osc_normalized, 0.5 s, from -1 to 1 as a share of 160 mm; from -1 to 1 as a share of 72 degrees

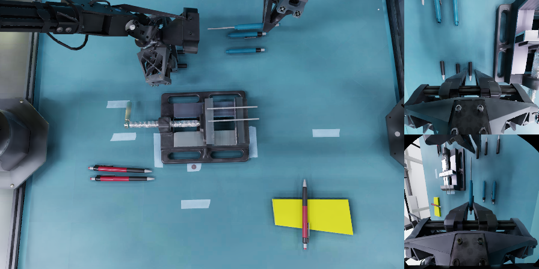R 220 -112 124, -47 33 -82, 87 0 -50, 8. L 182 89 15, -1 -34 -94, -100 0 1, 19. Camera -156 1 782, 22 3 -98, -1 -100 -4

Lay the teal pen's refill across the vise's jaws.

[0.000, 0.000, 0.000, 0.000, 0.000, 0.000, 1.00, -0.001, 0.004, 0.398, 0.005, 0.000, 0.000, 0.44]
